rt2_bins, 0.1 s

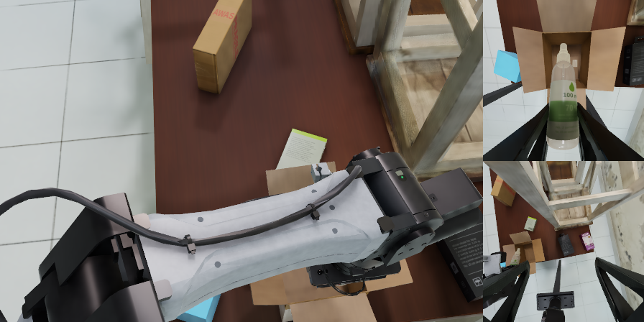R 278 -360 496, 48 0 -88, -1 -100 0, 98. L 209 -113 236, 17 6 -98, 17 -99 -3, 35. Camera 0 -4 850, 51 2 -86, 1 -100 -1

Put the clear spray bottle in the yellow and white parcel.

0 128 128 128 128 128 128 0 128 128 118 127 129 128 176
